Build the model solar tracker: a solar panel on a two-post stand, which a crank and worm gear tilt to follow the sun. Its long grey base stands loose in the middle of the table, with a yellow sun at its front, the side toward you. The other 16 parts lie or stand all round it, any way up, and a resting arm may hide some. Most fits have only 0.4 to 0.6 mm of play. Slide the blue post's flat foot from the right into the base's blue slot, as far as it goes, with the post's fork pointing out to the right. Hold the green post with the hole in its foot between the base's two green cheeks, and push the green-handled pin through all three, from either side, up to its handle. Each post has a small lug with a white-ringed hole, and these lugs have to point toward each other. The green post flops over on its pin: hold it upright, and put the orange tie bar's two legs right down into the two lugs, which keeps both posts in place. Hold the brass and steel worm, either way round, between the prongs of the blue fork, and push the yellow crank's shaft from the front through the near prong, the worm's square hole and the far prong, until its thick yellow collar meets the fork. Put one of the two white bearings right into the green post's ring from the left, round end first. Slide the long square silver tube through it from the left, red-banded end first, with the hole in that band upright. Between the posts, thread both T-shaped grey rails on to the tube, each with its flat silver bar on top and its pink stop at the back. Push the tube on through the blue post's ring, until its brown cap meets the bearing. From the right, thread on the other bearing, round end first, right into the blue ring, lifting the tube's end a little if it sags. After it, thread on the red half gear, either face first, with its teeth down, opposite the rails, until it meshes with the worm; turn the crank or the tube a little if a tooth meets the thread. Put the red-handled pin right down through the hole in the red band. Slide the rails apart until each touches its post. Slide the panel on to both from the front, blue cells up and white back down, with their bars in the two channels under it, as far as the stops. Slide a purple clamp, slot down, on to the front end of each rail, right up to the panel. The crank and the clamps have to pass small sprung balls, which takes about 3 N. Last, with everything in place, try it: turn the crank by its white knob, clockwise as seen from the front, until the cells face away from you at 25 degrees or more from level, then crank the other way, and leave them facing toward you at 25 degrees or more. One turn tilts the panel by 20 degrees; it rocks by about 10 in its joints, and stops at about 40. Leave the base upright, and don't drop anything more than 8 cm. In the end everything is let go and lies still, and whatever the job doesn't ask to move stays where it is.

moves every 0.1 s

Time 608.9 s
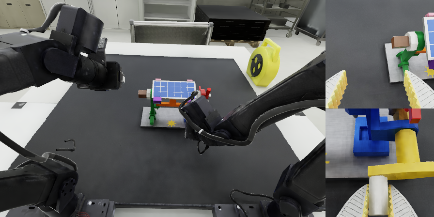C541 R536617363501564577600502497014 L469570361514563576599491489050

R515524490493498495500
R516526489492498494500
R516526489492498494500
R517527489492498494500
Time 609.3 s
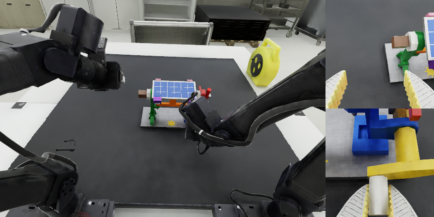C541 R536617363501564577600502497014 L469570361514563576599491489050

R519528488492498495500
R520530488492498495500
R520529488492498494500
R522527488492498494500
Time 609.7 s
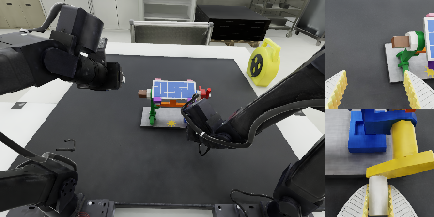C541 R537619363500564577600502498014 L469570361514563576599491489050

R523526488493498494500
R524525488493498494500
R525523488493499494500
R526522488493499494500
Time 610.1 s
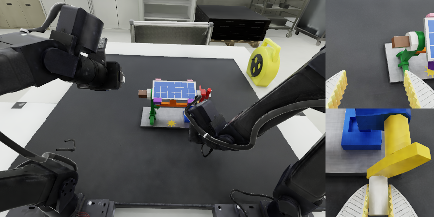C541 R540621363499565576600502499014 L469570361514563576599491489050

R527520488494500495500
R524519488494500495500
R523516488495500495500
R523514488495499496500
